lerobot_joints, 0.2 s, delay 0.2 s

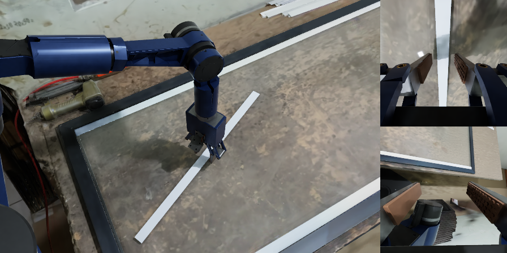R joints -82 78 148 -105 149 -37, 237 -501 324, 55 7 -83, 51 -81 28, 75. L joints 10 47 -90 89 -68 -27, 392 252 29, 0 0 -100, 54 84 0, 41. Camera 9 241 754, 54 7 -84, 7 -100 -4
{"right_j1.pos": -82.1, "right_j2.pos": 78.2, "right_j3.pos": 148.2, "right_j4.pos": -105.0, "right_j5.pos": 148.8, "right_j6.pos": -36.5, "right_grip.pos": 100, "left_j1.pos": 10.1, "left_j2.pos": 47.3, "left_j3.pos": -89.8, "left_j4.pos": 88.7, "left_j5.pos": -68.0, "left_j6.pos": -26.9, "left_grip.pos": 55}

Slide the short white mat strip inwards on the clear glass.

{"right_j1.pos": -84.6, "right_j2.pos": 77.6, "right_j3.pos": 147.7, "right_j4.pos": -103.0, "right_j5.pos": 146.6, "right_j6.pos": -35.1, "right_grip.pos": 100, "left_j1.pos": 10.5, "left_j2.pos": 47.5, "left_j3.pos": -89.8, "left_j4.pos": 89.2, "left_j5.pos": -67.8, "left_j6.pos": -27.1, "left_grip.pos": 56}
